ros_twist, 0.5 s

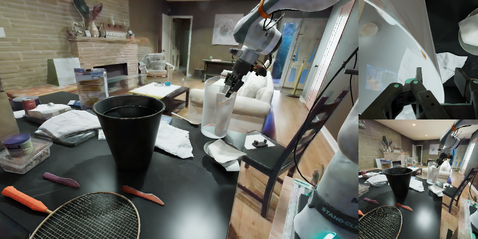R 464 -327 292, 32 17 -93, -70 70 -11, 48. Camera 159 505 522, 52 -74 -41, -80 -59 6

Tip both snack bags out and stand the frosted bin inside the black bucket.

twist: {linear: {x: 0.000, y: 0.000, z: -0.002}, angular: {x: 0.00, y: 0.00, z: 0.00}}
gripper: {position: 0.004}
